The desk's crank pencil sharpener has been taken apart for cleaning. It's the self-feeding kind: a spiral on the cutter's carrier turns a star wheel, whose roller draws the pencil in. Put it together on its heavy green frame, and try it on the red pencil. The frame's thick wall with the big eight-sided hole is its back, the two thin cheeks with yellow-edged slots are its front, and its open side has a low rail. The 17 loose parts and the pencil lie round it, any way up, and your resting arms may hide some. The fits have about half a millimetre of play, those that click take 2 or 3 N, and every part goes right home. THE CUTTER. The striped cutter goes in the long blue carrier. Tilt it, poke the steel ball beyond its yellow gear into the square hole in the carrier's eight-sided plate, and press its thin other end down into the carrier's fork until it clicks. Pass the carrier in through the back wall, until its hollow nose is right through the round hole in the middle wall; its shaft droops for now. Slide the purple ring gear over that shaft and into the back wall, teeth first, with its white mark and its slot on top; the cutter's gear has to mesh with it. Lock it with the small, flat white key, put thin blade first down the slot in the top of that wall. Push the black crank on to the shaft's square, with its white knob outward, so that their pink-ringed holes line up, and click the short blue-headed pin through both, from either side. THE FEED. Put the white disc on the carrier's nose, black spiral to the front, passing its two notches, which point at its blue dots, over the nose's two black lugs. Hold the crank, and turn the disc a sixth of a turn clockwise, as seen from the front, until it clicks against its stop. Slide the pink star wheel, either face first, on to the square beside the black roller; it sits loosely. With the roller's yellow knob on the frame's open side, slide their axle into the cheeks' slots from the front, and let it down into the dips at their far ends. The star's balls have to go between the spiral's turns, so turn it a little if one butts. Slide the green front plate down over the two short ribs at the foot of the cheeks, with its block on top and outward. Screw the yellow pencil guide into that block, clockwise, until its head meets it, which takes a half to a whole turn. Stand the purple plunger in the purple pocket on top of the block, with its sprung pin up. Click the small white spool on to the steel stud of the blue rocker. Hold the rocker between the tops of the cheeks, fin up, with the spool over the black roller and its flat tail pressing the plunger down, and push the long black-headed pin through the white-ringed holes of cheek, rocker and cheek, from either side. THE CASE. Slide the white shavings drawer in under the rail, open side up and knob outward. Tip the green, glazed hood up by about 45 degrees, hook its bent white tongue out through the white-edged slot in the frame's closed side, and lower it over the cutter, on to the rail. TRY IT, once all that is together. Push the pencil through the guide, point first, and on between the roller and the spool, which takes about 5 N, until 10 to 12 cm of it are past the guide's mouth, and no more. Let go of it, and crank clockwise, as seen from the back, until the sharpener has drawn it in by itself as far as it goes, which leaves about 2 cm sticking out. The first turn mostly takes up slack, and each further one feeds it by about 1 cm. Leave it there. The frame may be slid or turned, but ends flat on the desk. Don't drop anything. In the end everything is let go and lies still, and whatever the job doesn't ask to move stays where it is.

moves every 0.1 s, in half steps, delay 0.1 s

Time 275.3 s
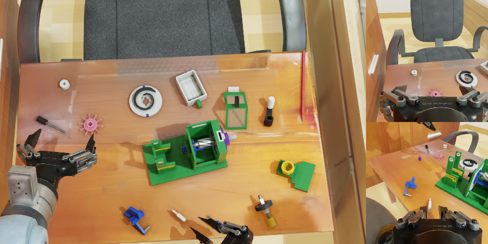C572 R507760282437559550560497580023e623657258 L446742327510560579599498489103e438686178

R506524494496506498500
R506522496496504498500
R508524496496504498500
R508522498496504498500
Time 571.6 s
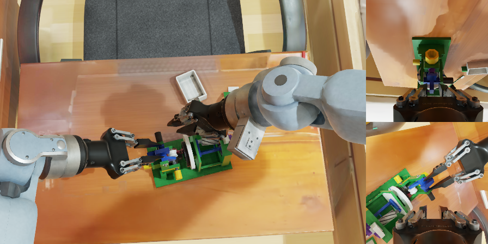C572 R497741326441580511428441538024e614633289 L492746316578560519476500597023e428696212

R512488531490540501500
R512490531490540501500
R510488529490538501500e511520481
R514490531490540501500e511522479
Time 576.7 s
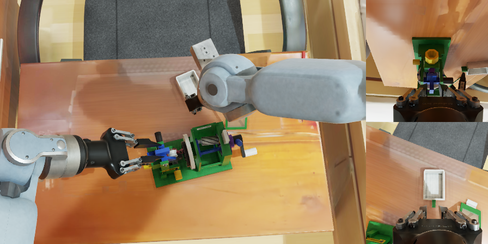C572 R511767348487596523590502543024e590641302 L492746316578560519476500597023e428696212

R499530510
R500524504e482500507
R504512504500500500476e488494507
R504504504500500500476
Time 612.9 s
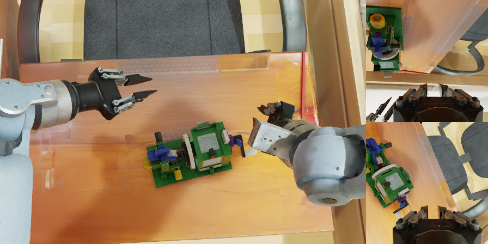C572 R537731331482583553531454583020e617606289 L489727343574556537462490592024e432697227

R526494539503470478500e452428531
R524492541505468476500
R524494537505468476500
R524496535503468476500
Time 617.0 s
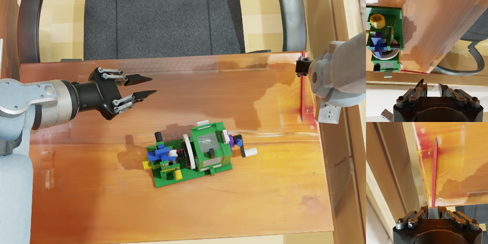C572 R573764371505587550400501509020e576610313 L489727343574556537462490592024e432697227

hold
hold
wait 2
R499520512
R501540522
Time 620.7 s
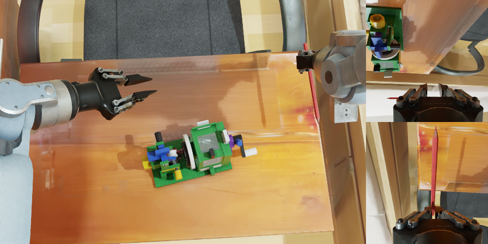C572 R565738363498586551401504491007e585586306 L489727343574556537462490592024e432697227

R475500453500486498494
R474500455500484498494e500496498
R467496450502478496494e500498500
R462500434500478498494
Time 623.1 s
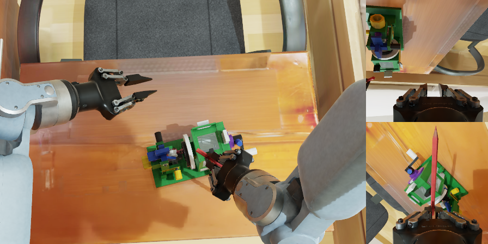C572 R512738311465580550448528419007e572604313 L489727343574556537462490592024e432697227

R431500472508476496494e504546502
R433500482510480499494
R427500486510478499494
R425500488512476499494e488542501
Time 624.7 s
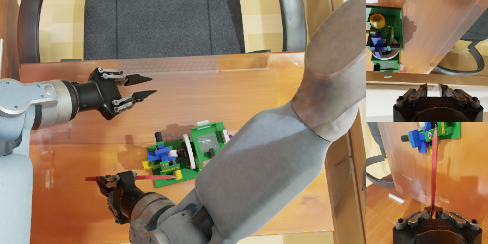C572 R459738301444570544501554416007e558630313 L489727343574556537462490592024e432697227

R451502511508488498494e507540490
R443512509508486498494
R423506512514482499494
R451506509510490499494e482524493
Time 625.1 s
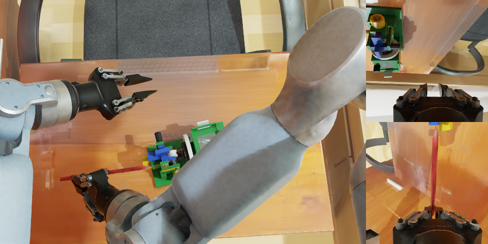C572 R447738301440567543511560421007e554635312 L489727343574556537462490592024e432697227

R471530510506494498494e501544486
R476558507504494498494
R471560508506494498494
R482540507e503546482
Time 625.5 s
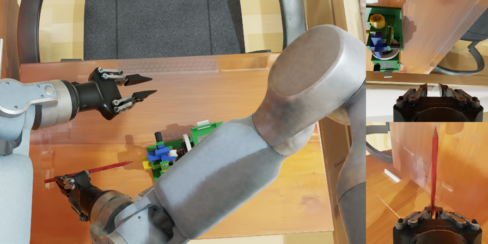C572 R440745302437566542517564425007e550642310 L489727343574556537462490592024e432697227

R502536508
R510534509
R514536509e523532485
R510530507e529534484
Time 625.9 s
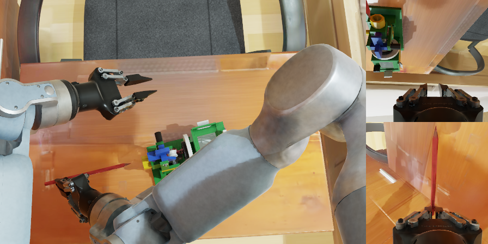C572 R439751302437565542518565426007e550649307 L489727343574556537462490592024e432697227

R512526507
R506518506
R506516506
R508518506e523524487
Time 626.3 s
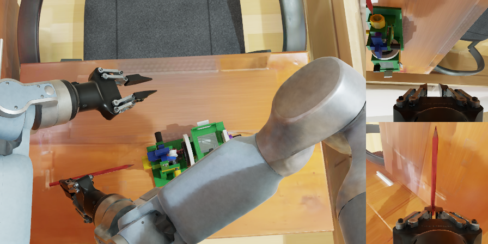C572 R440755303437565542517565426007e553653305 L489727343574556537462490592024e432697227

R508518504e527528483
R510518507
R504510504
R502504506
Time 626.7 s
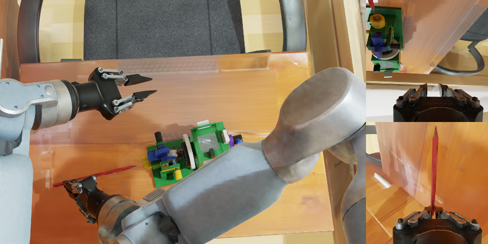C572 R441758303437565542518565426007e556657303 L489727343574556537462490592024e432697227

R502502504
hold
hold
hold
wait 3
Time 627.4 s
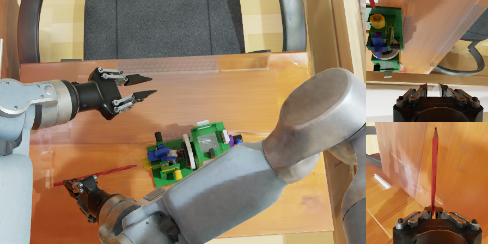C572 R441759303437565542517565426007e556657302 L489727343574556537462490592024e432697227

hold
R504500502
R510500503500498498494
R516498503
R516496501e526506495
R518498499e531510492
R520502499
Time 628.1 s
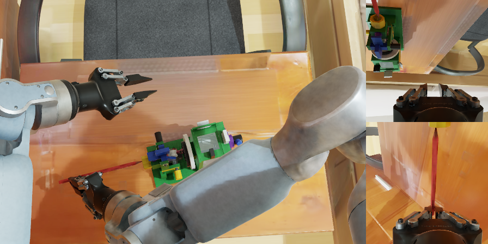C572 R444759305438566542519565426007e559657303 L489727343574556537462490592024e432697227

R518500499
R518498501
R520498503
R522498503
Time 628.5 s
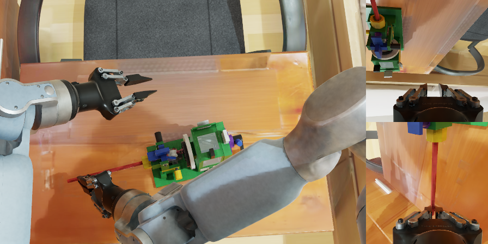C572 R448759306438566542518565426007e563656302 L489727343574556537462490592024e432697227

R522498501
R520498501
R516498501
R508498500
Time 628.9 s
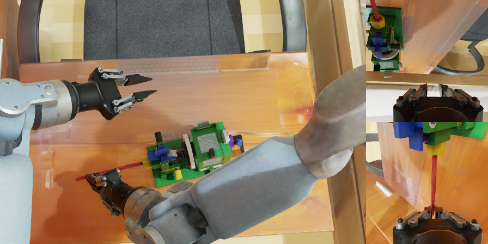C572 R453759306438566542519564426007e567655303 L489727343574556537462490592024e432697227

R508498500
R512498501
R516498503
R512498501
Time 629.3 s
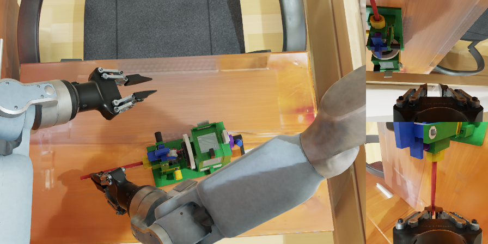C572 R455759307438566542519564426007e568654303 L489727343574556537462490592024e432697227

R506498500
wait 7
R504500500
R508500502
R510502505
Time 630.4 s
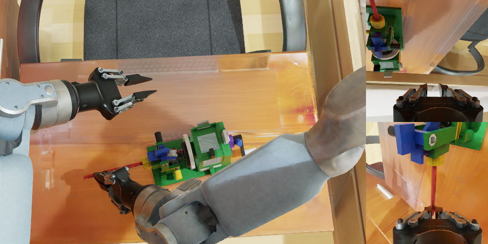C572 R456759307438566542519564426007e570653303 L489727343574556537462490592024e432697227

R508502504500502500494
R510500503
R510500503
R510500503
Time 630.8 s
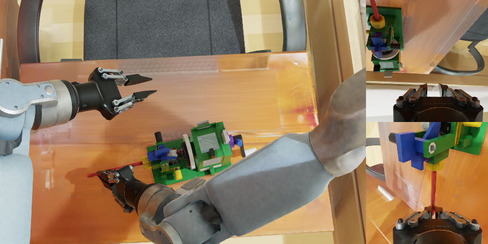C572 R458759308438566542518564426007e571653303 L489727343574556537462490592024e432697227

R510500503
R510500503
R510500503
R510500503
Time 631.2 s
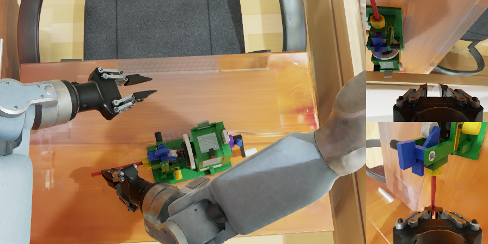C572 R460759309438566542518565426007e573652303 L489727343574556537462490592024e432697227

R510500503
R510500501
R510500501
R512502503
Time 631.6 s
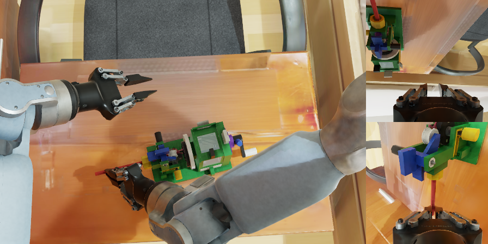C572 R462759309438566542518565426007e574651303 L489727343574556537462490592024e432697227

R512502503
R514502505e500490506
R514504505e500490506
R510504503
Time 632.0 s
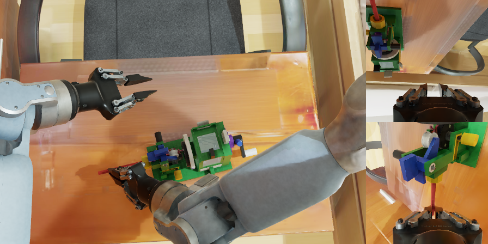C572 R464758309437566542518565426007e575650304 L489727343574556537462490592024e432697227

R506504500
R504504500
R504504500
R504504500
R504502500
R504502500
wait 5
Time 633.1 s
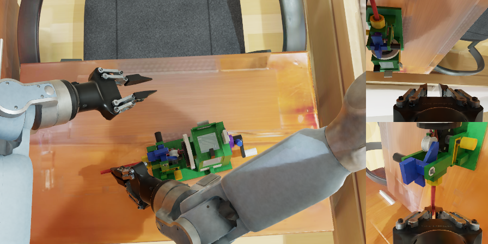C572 R465759310438566542518565426007e575650304 L489727343574556537462490592024e432697227

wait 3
R504500502
R510500503
R512500503
R512498503
R512498503
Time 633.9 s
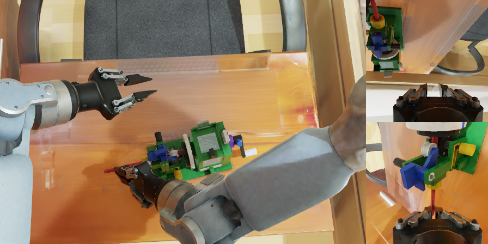C572 R467759310438566542518565426007e577649304 L489727343574556537462490592024e432697227

R512498503
R512498503
R512498503
R506498500e498490506
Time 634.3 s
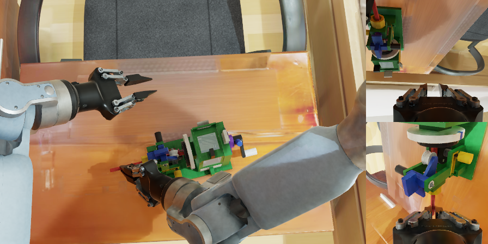C572 R470759311438566543518565426007e578648304 L489727343574556537462490592024e432697227

Re492492506
R494498498
R494498498
R494498498
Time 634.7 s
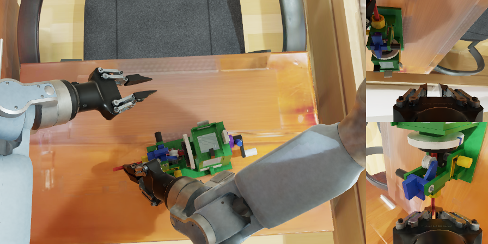C572 R471759311438566543518564426007e578646305 L489727343574556537462490592024e432697227

R494498498
R494498498
R494498498
R496498498
R496498500
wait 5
R500498500500500498514
R500500500500500498513
R500498500500500500510
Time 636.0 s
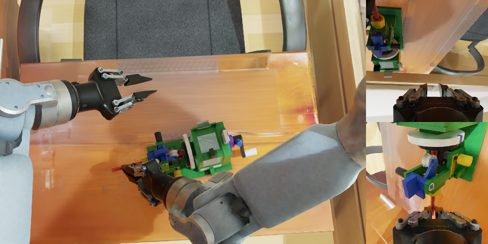C572 R470759311438566542518564426012e578646305 L489727343574556537462490592024e432697227

hold
hold
R504502502
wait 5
R512488493
R523476485
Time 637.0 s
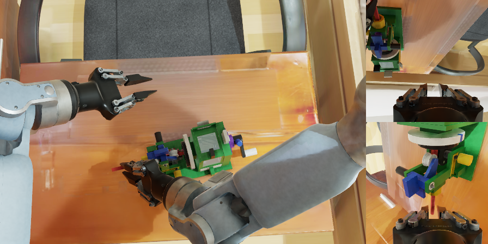C572 R471758311438566542518564426018e578646305 L489727343574556537462490592024e432697227

R525458479
R521446477
R521420487502500500512
R522402493502500500512e527424514
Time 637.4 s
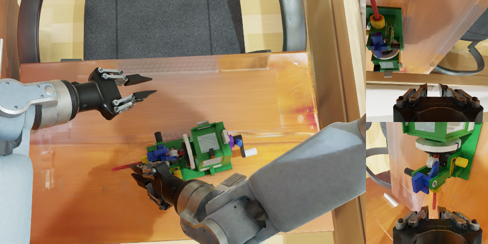C572 R476750308439567543518565426020e584640305 L489727343574556537462490592024e432697227

R538426500502502498509e528430510
R558464501502502496500
R574488502502504494500
R572490504504506496500
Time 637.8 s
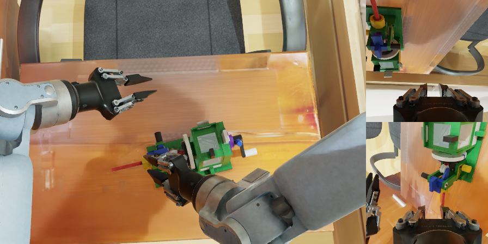C572 R486739309441567545518566427030e591629305 L489727343574556537462490592024e432697227

R570494504504506496500
R572500504502506494500e522466493
R542498502e500470504
R542498502502502496500
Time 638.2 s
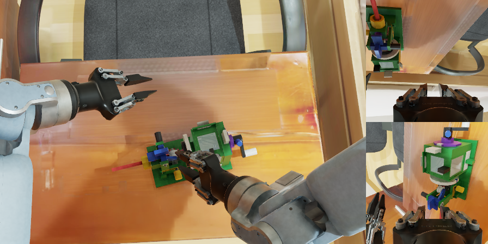C572 R500738310446568550517567428030e599623303 L489727343574556537462490592024e432697227

R554498503504502496500
R574500506504504496500
R544498502
R546498505502504496500e502476502
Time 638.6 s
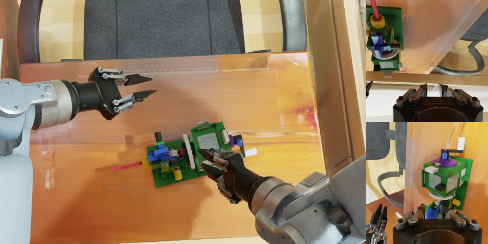C572 R511738311448568552518568429030e603619301 L489727343574556537462490592024e432697227

R556496505504504496500e502470500
R570500504502504494500
R574502506502506494500
R574502508504506496500
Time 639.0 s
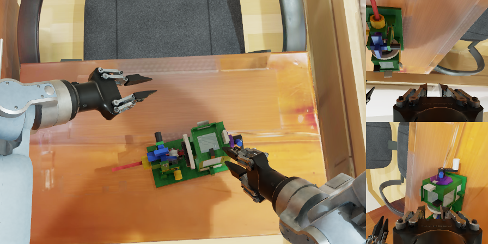C572 R523738312452568555518569430030e605614299 L489727343574556537462490592024e432697227

R574502506504506496500e506476496
R546502507e485480509
R534522506502500496500
R538540506502502496500
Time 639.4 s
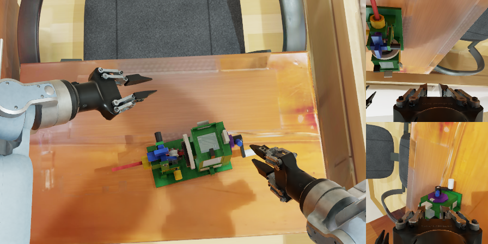C572 R535739313456568558517570431030e607611298 L489727343574556537462490592024e432697227

R550552505502504496500
R528530504e481520513
R514530503e469522520
R496532500
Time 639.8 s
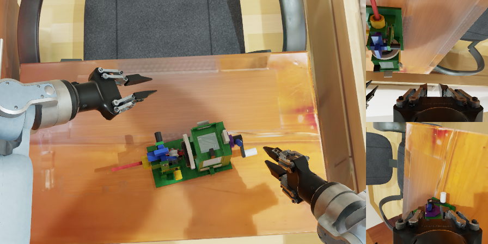C572 R542746314458568560517571431030e606616299 L489727343574556537462490592024e432697227

R500536500
R498528502
R498522502
R498520502e477518513
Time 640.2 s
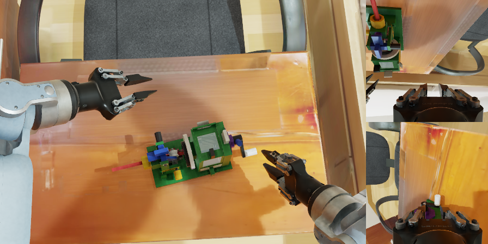C572 R542752314458568560517571431030e602620301 L489727343574556537462490592024e432697227

R496516502e475514513
R496516500
R500516498
R498516500
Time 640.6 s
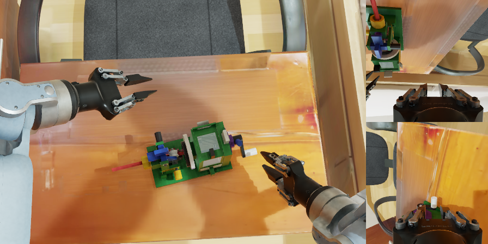C572 R542755314458568560517571431030e600623302 L489727343574556537462490592024e432697227

R496508502
R496502502
R496500502
R496500502
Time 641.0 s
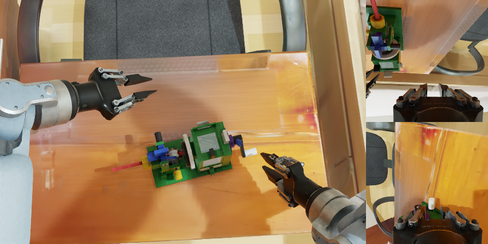C572 R543757314458568560517571431030e599625302 L489727343574556537462490592024e432697227

R496500502
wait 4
R491512512
R487522519
R489518517
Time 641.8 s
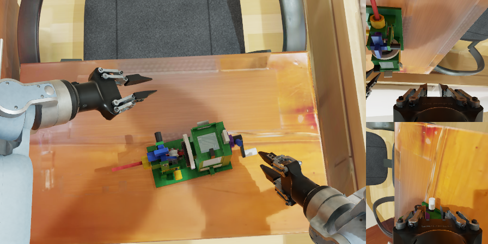C572 R542758315458568560517571431030e599626302 L489727343574556537462490592024e432697227

R493516512
R491516512
R491514512
R493512512
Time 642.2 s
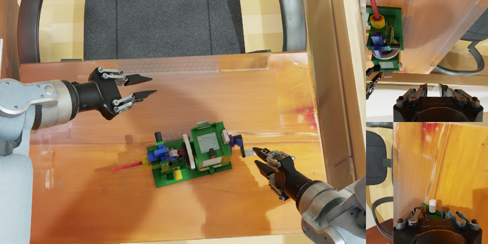C572 R539761318458568560517571432030e596628303 L489727343574556537462490592024e432697227

R496508506
R496508506
R496510506
R496510506
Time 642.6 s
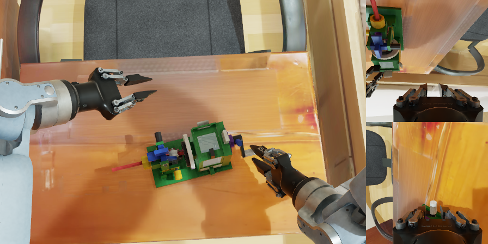C572 R538763320458568560517571432030e595629303 L489727343574556537462490592024e432697227

R498508504
R498508504
R498504502500500498477
R500502500500500498477
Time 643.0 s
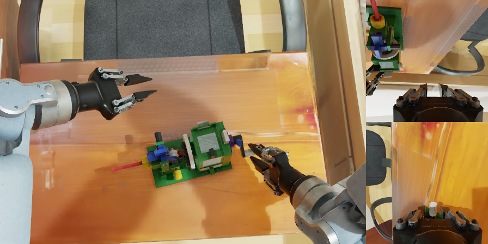C572 R537764321458568560517571432030e594630304 L489727343574556537462490592024e432697227

R500500498500500500484
R500500498500500500495
R500500498500500500495
R500500498500498500495
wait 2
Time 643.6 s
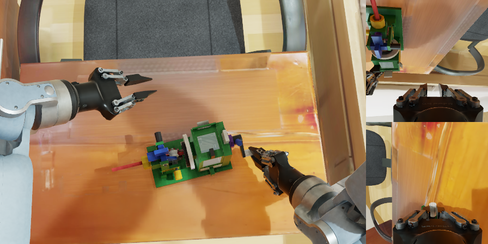C572 R537764321458568560517571432013e594631304 L489727343574556537462490592024e432697227

hold
hold
R500482492
R501464486
